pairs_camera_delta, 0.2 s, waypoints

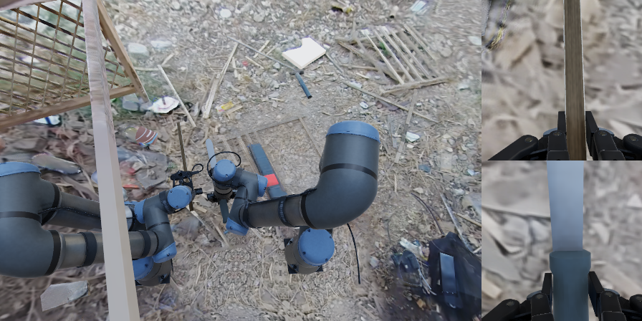R -82 182 1119, -9 49 87, 97 -17 19, 35. L -237 150 1137, -10 8 99, 97 -21 12, 19. Camera 1092, -1 -48 -88

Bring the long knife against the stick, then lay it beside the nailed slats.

R: position x=+0 y=+0 z=+0 rotation rx=-0.1 ry=+0.1 rz=-0.1 grip=-30 | L: position x=+0 y=+0 z=+0 rotation rx=-0.1 ry=+0.1 rz=-0.1 grip=-15
